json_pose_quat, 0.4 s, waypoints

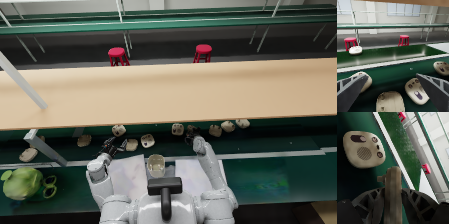R 580 -225 113, 86 9 -50, 47 -47 74, 25. L 458 301 240, 92 -28 -29, -29 -96 2, 79. Camera -105 -14 1142, 66 -2 -75, -5 -100 -2
{"right": {"position": [0.580, -0.225, 0.113], "rotation": [0.222, 0.731, 0.462, 0.451], "gripper": 0.025}, "left": {"position": [0.458, 0.301, 0.240], "rotation": [0.093, 0.794, -0.112, 0.590], "gripper": 0.079}}

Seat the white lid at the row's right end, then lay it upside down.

{"right": {"position": [0.594, -0.144, 0.197], "rotation": [0.270, 0.571, 0.559, 0.537], "gripper": 0.005}}
